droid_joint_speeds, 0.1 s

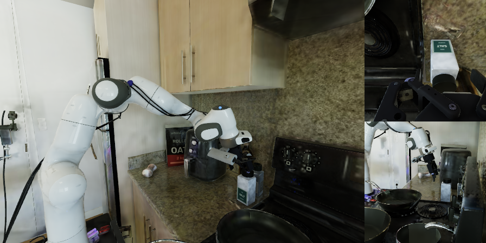R joints 10 21 -36 -106 30 143 -38, 669 -264 181, 38 -5 -92, 10 99 -2, 88. Camera 27 -648 530, 61 78 -14, 79 -62 -2

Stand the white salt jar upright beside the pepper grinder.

[-0.02, 0.02, 0.01, 0.01, 0.02, 0.01, -0.01, 0.00]
